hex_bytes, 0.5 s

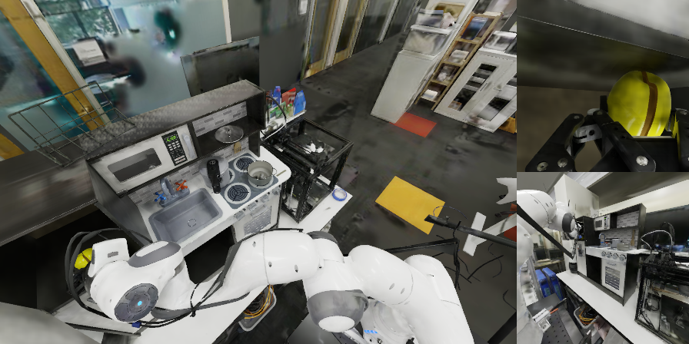R -504 600 204, -80 45 38, -43 0 -90, 57. Camera 987, -1 74 67, 100 1 0

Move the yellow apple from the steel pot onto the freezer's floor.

7D27F37F68127FB7F1000
